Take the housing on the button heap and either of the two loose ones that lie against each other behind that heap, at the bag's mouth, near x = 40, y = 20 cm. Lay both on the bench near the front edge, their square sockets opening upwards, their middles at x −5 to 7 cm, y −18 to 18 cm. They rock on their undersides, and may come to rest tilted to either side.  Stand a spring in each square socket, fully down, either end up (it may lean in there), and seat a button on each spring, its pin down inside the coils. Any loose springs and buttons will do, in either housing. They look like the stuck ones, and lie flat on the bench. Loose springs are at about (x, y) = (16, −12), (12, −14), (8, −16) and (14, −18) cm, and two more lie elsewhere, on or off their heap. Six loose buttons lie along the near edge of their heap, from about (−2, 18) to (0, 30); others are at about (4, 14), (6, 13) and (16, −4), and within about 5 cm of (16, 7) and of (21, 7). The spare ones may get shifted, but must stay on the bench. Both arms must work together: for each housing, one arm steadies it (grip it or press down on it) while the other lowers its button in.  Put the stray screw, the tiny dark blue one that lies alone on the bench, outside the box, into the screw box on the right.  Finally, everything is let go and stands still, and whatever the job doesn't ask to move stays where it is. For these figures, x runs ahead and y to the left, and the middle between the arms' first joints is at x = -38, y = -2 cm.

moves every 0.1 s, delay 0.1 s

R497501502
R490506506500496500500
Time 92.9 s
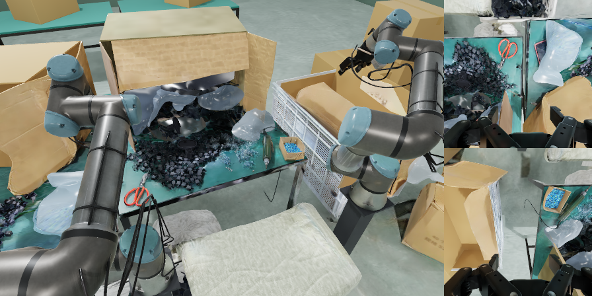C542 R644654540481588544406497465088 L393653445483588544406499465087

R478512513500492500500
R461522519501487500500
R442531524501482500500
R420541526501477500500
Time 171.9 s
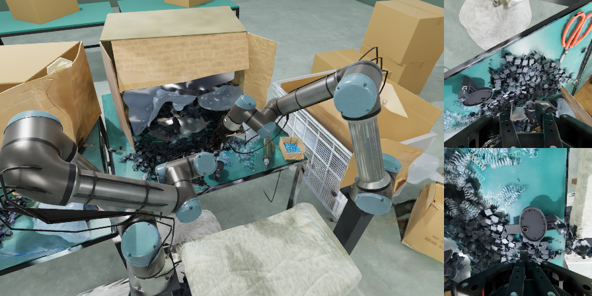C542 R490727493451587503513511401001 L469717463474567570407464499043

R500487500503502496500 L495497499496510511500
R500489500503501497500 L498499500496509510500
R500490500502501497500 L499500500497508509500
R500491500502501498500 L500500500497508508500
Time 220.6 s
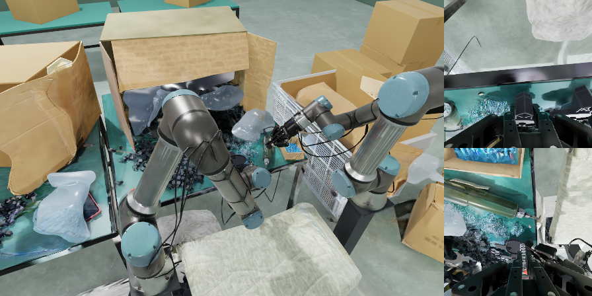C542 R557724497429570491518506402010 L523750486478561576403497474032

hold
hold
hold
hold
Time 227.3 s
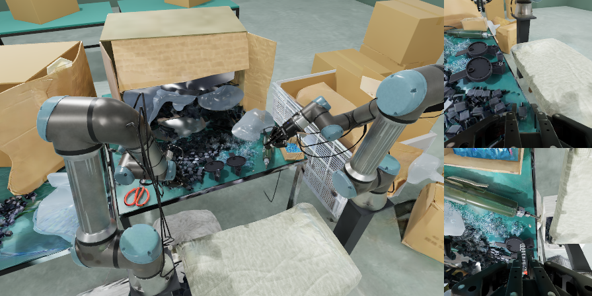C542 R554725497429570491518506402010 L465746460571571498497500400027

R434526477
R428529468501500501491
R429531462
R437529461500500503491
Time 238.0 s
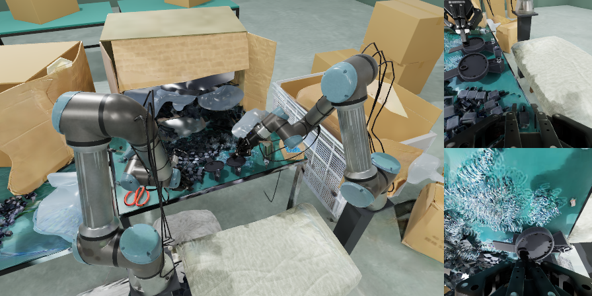C542 R517745501431571484522500402001 L470753460571571499498500400027

L500500500500500500473
hold
L500500500500500500484
L500499500500500500484
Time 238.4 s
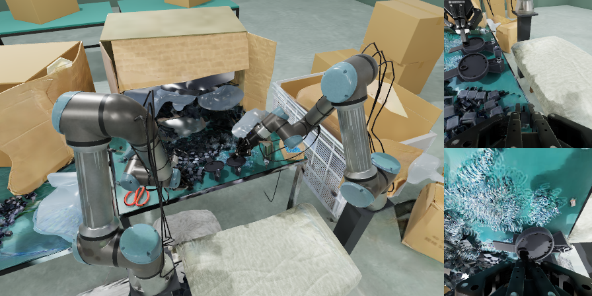C542 R517745501431571484522500402001 L470753460571571499498500400015

L500496500500500500484
L500492500
L500486500
L500481500
L499474501506497506490
L499469502511495512490
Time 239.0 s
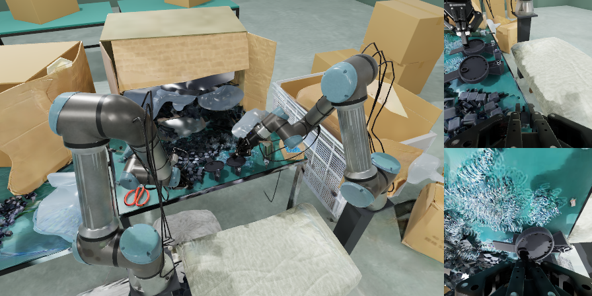C542 R517745501431571484522500402001 L470750460571571499498500400015

L499465502516493517490
L499463503519491520490
L498461503521491522490
L498460503522490523490
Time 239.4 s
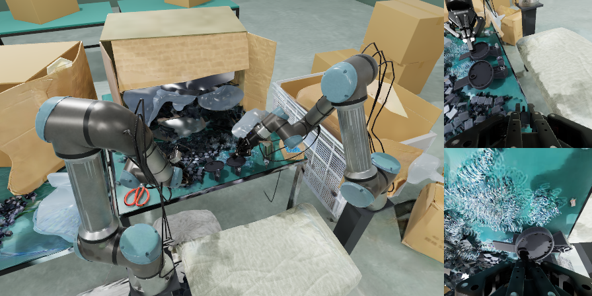C542 R517745501431571484522500402001 L470743460561579510502511401015

L498459503522490523490
L498459503522490523490
L498458503522490523490
L497459503522490523490
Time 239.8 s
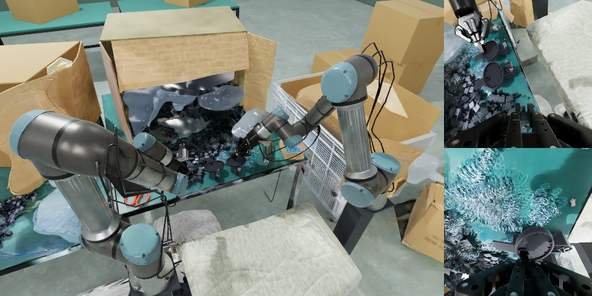C542 R517745501431571484522500402001 L469733461543586529506530405015

L497458503523490523490
L497458502523490523490
L498468502518492517490
L499477501512494511490
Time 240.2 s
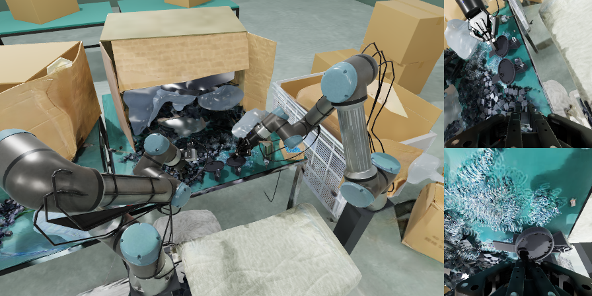C542 R517745501431571484522500402001 L469724461522585548505548412015

L499486501507497506490
L500493501504498503490
L500497500
hold
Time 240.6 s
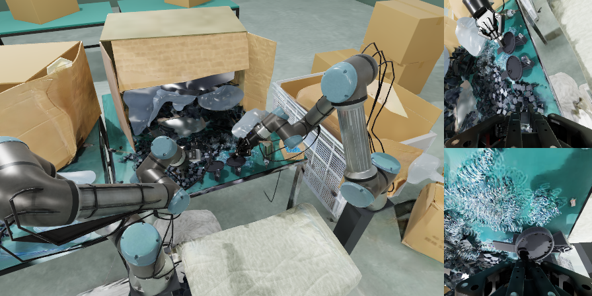C542 R517745501431571484522500402001 L469720461515582555505555416015

hold
hold
hold
hold
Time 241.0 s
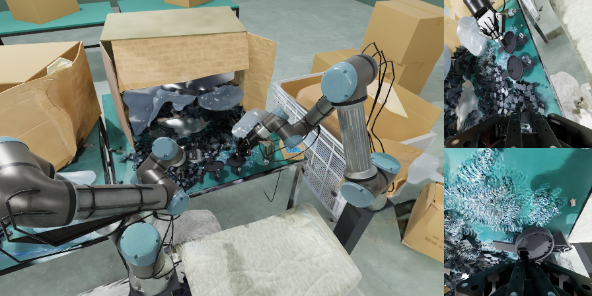C542 R517745501431571484522500402001 L469719461514582556505556417015

hold
L502501503499502502490
L510502509500507508490
L522505519501514517490
L538509529503522528490
L556514538504531539490
L573521543505538548490
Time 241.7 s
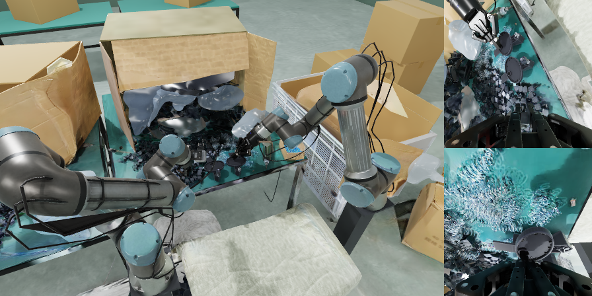C542 R517745501431571484522500402001 L473721465509583555490556418015

L588527545506544555490
L600534542506548560490
L606540535506549561490
L607543527506548560490
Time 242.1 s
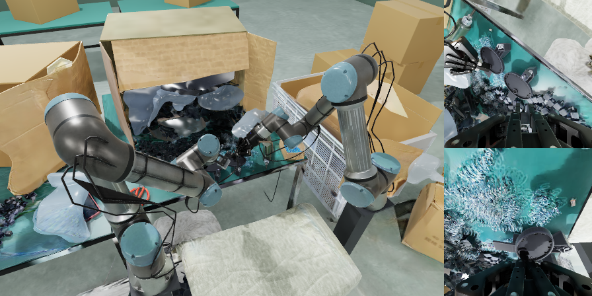C542 R517745501431571484522500402001 L489726474495581558447547429015

L601543518506544555490
L588539510505537547490
L568531505504528535490
L545521502503518523490
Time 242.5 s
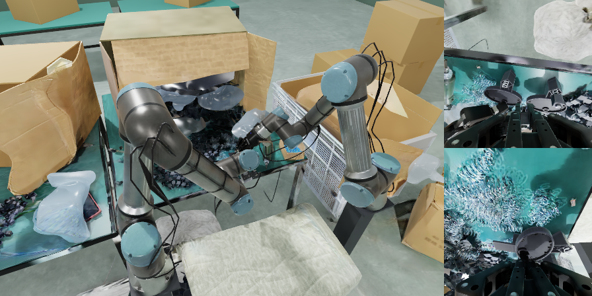C542 R517745501431571484522500402001 L516737480481571568408511463015

L527512500502510514490
L514506500501505507490
L507503500501503504490
L504501500
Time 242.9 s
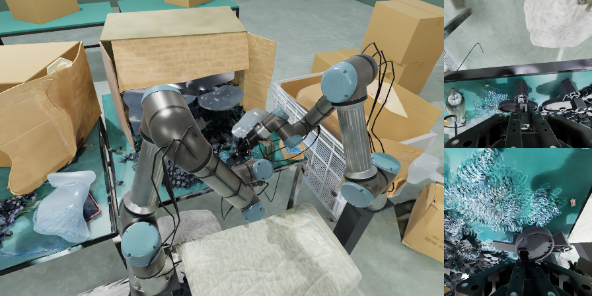C542 R517745501431571484522500402001 L524741481479567571404497474015

L502500500
L502499500
hold
hold
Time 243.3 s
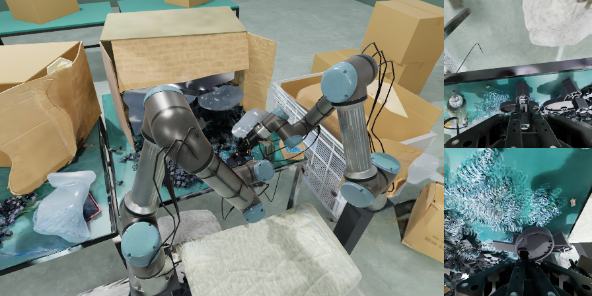C542 R517745501431571484522500402001 L525742480479566572403496475015

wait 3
L500501500
L500502500
L500503500
L500504500
L500505500
L499505500
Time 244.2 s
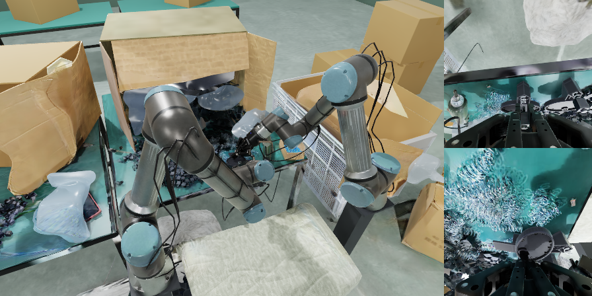C542 R517745501431571484522500402001 L525742481479566572403496475015

L499505500
L499505500
L499505500
L498506500
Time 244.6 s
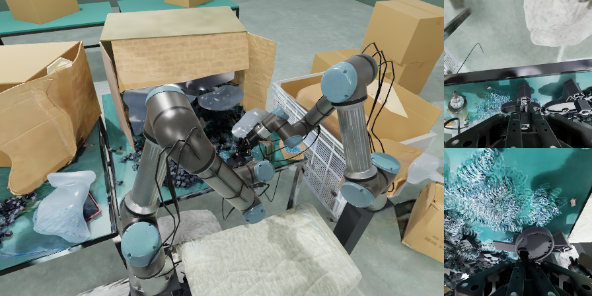C542 R517745501431571484522500402001 L526742481479566572403496475015

L498506500
L498506500
L498505500
L499505500
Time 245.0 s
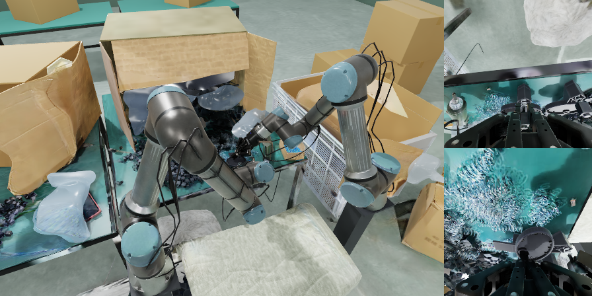C542 R517745501431571484522500402001 L525743481479566572403496475015

L499505500
L499505500
L498505500
L498506500
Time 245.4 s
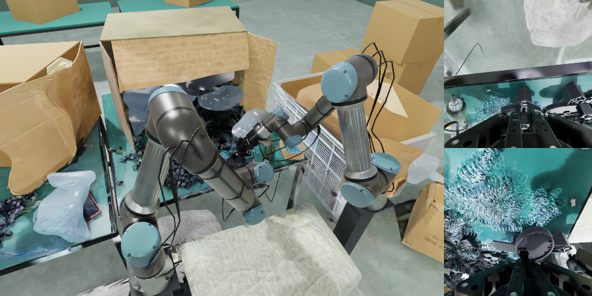C542 R517745501431571484522500402001 L525744481479566572403496475015

L498506500
L498506499
L498505499
L499504499
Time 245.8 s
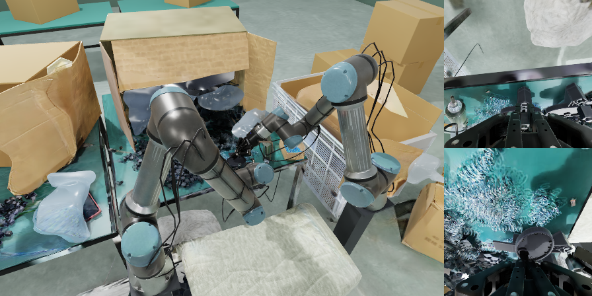C542 R517745501431571484522500402001 L525745481479566572403496475015

L499503500
L499502500
L499502500
hold
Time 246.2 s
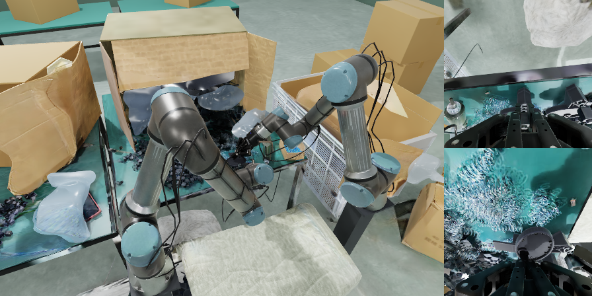C542 R517745501431571484522500402001 L525746481479566572403496475015

hold
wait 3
L500499500500500500520
L500499500500500500520
L500499500500500499520
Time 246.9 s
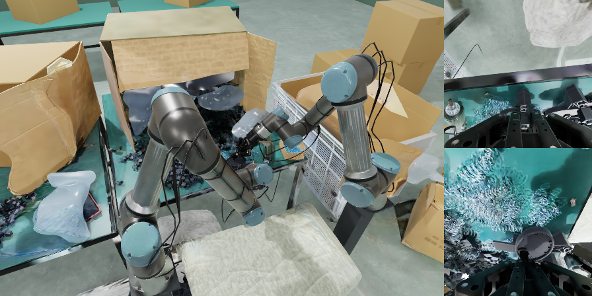C542 R517745501431571484522500402001 L525746481479566572403496475015

L500499500500500500520
L502495496500500499514
L504490492
R502491500 L506483486
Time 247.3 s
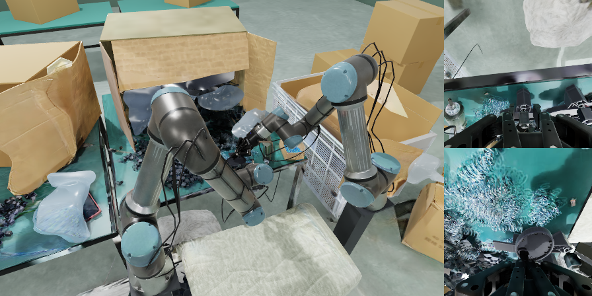C542 R517745501431571484522500402001 L525746480479566572403496475035

R504481501 L508477481
R509464505500500500540 L508463480500500500540
R512448509500500500540 L508450479500500500540
R517438514500500500540 L507440481500500500540
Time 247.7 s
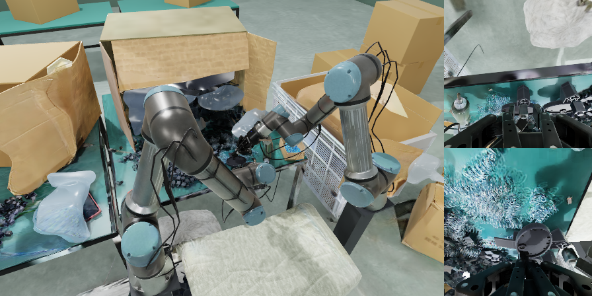C542 R518741502431571484522499402001 L526740477479566572403496475035

R520432517500500500540 L507433484500500500540
R521433519500500501540 L506434487500500500539
R521437519500500501540 L505438490500500500524
R516453514500500501540 L503454493500500500511
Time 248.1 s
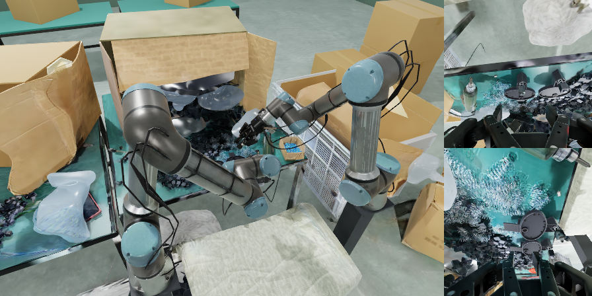C542 R522726505432571484522499402039 L528726473479566572403496475076

R511469510500500500540 L502470495500500500512
R506482506501500500540 L501483497
R503490503501500500535 L501491498
R501494502501500500520 L502496499
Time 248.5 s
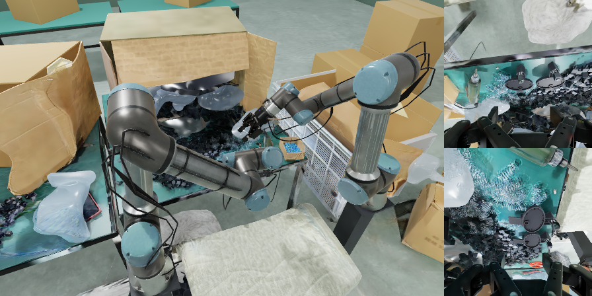C542 R526718508431571484522499402073 L528717471479566572403496475087

R501497501501500500509 L502498500
R501498501500500500506 L502499500
hold
hold
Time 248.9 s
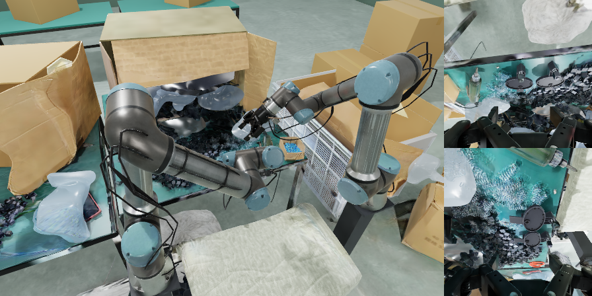C542 R526716508431571484522500402088 L528716471479566572403496475087

hold
hold
hold
hold
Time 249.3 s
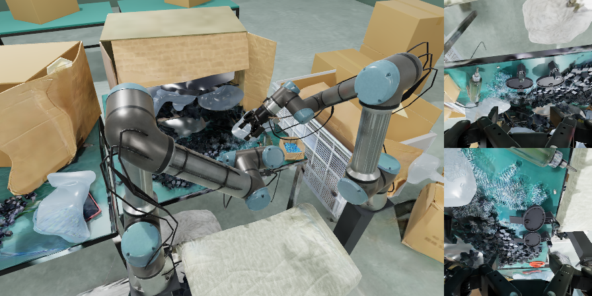C542 R526716508431571484522499402088 L529716471479566572403496475087

hold
hold
hold
hold
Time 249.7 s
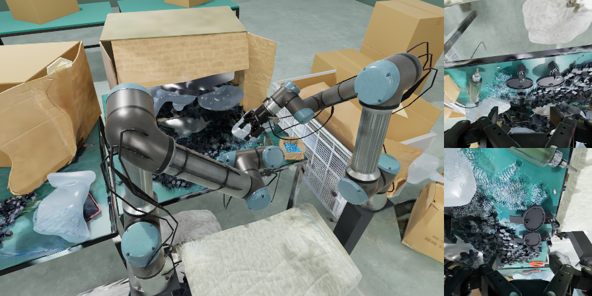C542 R526716508431571484522499403088 L529716471479566572403496475087

hold
hold
hold
hold
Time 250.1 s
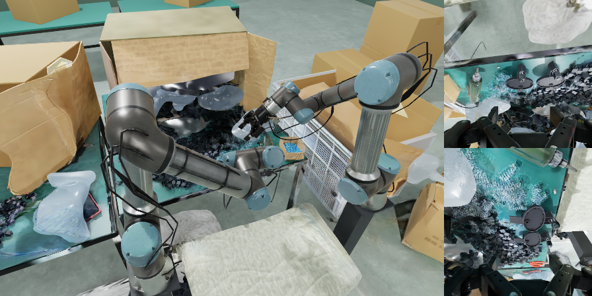C542 R526716508431571484522499402088 L529716471479566572403496475087

hold
hold
hold
hold
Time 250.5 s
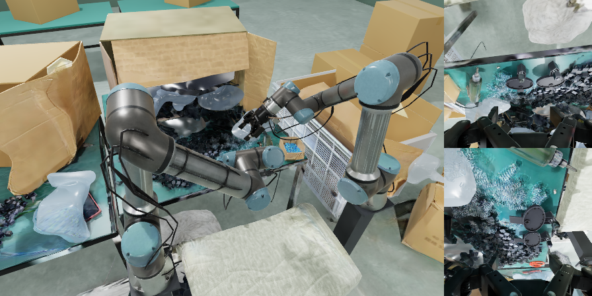C542 R526716508431571484522499402088 L529716471479566572403496475087

done
